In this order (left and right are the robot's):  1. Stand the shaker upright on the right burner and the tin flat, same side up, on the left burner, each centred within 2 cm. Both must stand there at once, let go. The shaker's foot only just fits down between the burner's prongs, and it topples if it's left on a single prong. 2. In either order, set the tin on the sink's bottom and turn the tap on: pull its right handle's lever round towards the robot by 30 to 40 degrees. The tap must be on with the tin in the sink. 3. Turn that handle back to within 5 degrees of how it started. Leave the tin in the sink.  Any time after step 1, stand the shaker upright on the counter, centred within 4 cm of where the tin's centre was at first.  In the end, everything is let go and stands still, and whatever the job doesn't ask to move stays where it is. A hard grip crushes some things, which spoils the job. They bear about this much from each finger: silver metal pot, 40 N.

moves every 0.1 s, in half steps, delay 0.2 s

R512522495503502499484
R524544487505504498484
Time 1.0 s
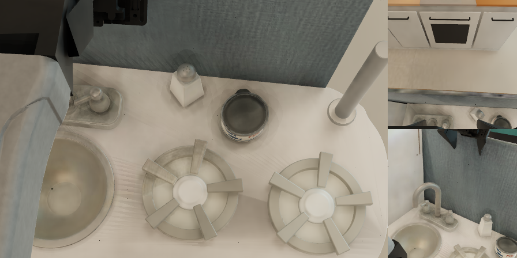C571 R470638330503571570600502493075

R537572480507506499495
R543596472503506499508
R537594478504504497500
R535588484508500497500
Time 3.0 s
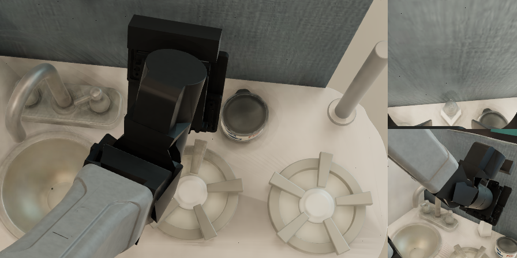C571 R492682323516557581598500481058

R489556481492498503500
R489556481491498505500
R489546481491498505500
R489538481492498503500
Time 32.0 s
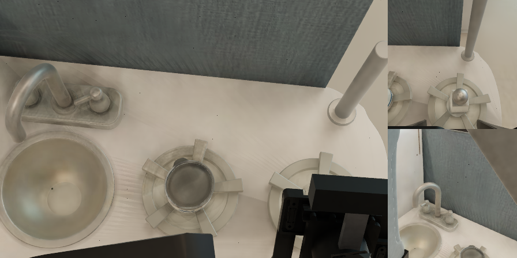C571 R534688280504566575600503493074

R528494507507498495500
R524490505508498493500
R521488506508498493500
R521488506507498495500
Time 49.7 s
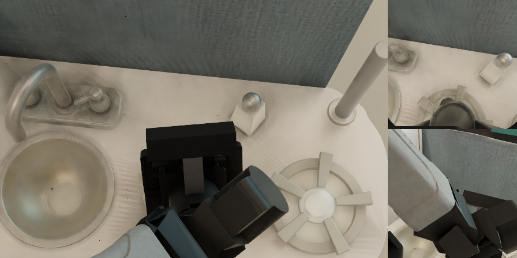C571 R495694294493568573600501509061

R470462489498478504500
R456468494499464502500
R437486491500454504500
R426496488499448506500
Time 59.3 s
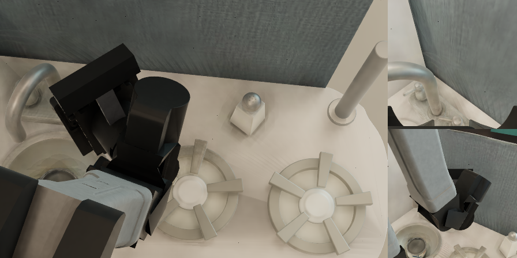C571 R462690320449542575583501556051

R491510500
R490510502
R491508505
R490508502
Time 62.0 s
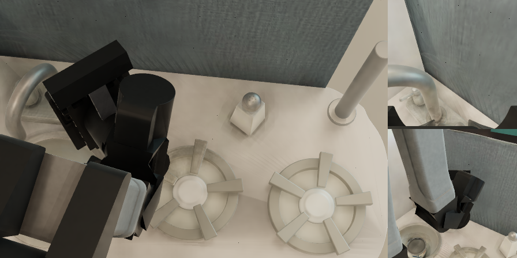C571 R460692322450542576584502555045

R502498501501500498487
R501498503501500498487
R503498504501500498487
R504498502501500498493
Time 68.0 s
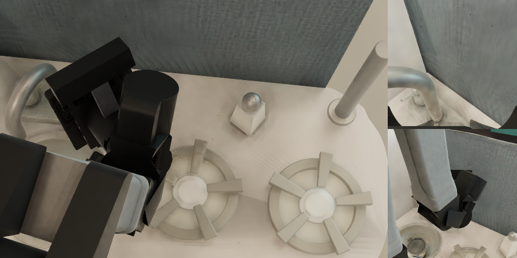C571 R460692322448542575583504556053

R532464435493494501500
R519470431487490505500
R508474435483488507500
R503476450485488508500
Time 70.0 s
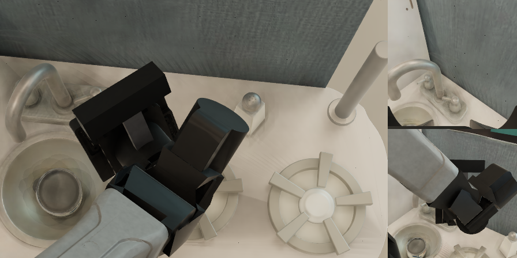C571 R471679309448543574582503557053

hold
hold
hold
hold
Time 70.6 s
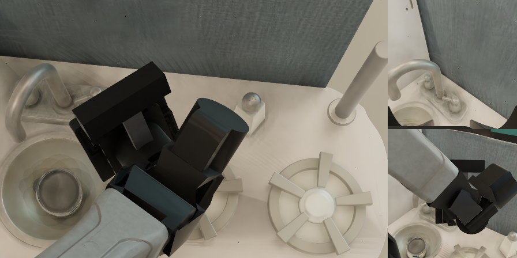C571 R471679309448543574582503557053

done
